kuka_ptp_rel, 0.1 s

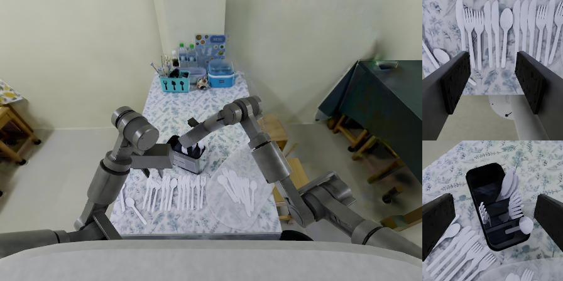R joints 148 -108 -112 -58 20 79 -12, 607 89 239, 44 45 -77, 71 -70 0, 74. L joints -112 -106 131 -111 3 133 -42, 450 208 206, 13 1 -99, 0 -100 -1, 42. Torso joints 333. Base. Head 0 49. Camera 61 2 842, 66 0 -75, 0 -100 0

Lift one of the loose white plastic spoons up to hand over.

R: PTP_REL {A1 0.62, A2 -0.04, A3 0.12, A4 0.46, A5 0.03, A6 -0.39, A7 0.00}
R: GRIP(79.6)
L: PTP_REL {A1 0.44, A2 0.10, A3 -0.66, A4 4.29, A5 -0.82, A6 -3.65, A7 0.42}
L: GRIP(35.7)
